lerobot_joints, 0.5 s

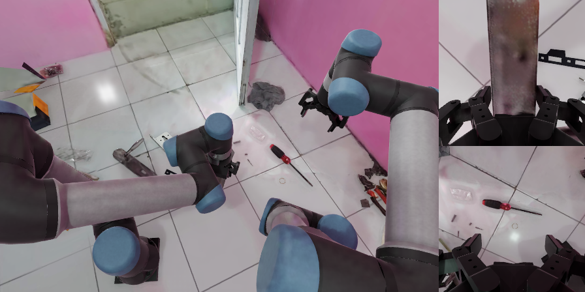R joints -205 -116 116 -90 -89 18, 332 -307 314, -1 2 -100, -68 -74 -1, 85. L joints -248 -96 132 -126 -90 -228, 264 7 129, 0 0 -100, 34 94 0, 60. Camera -122 30 956, 51 -3 -86, -6 -100 0
{"right_j1.pos": -205.1, "right_j2.pos": -116.1, "right_j3.pos": 116.5, "right_j4.pos": -89.6, "right_j5.pos": -89.0, "right_j6.pos": 17.6, "right_grip.pos": 100, "left_j1.pos": -248.3, "left_j2.pos": -96.0, "left_j3.pos": 131.7, "left_j4.pos": -125.8, "left_j5.pos": -89.9, "left_j6.pos": -228.1, "left_grip.pos": 71}

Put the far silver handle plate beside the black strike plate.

{"right_j1.pos": -205.1, "right_j2.pos": -116.1, "right_j3.pos": 116.5, "right_j4.pos": -89.6, "right_j5.pos": -89.0, "right_j6.pos": 17.6, "right_grip.pos": 100, "left_j1.pos": -248.3, "left_j2.pos": -86.8, "left_j3.pos": 136.1, "left_j4.pos": -139.5, "left_j5.pos": -89.9, "left_j6.pos": -228.1, "left_grip.pos": 23}
